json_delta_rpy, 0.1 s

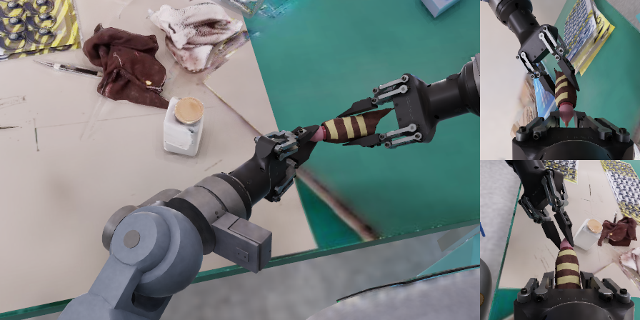R 380 -119 189, 22 64 -73, 96 -1 29, 38. L 377 -66 192, 51 -82 -27, -46 0 -89, 21. Camera 38 199 852, 43 -21 -88, -23 -97 12

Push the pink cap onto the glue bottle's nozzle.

{"right": {"position": {"x": 0.0, "y": -0.3, "z": -0.3}, "grip": 0.00}, "left": {"position": {"x": -0.1, "y": -3.0, "z": -1.0}, "rotation": {"roll": -0.3, "pitch": -0.1, "yaw": -0.5}, "grip": 0.00}}
